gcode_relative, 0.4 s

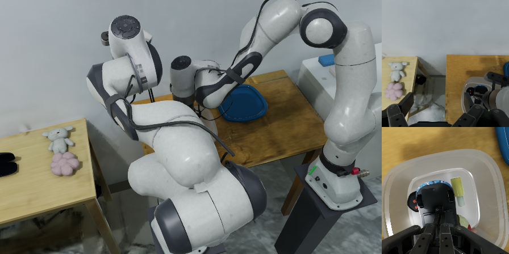R 353 163 96, 4 -7 -100, -30 -95 5, 5. L 354 361 413, 50 0 -87, 2 -100 1, 87. Camera -513 416 1164, 61 -19 -77, -30 -95 0

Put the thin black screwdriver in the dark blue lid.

T1 G91 G1 X18.6 Y-32.9 Z27.9 A0.6 B0.3 C-0.1 S0.3
T2 G91 G1 X0.0 Y0.0 Z0.0 A0.0 B0.0 C0.0 S87.8
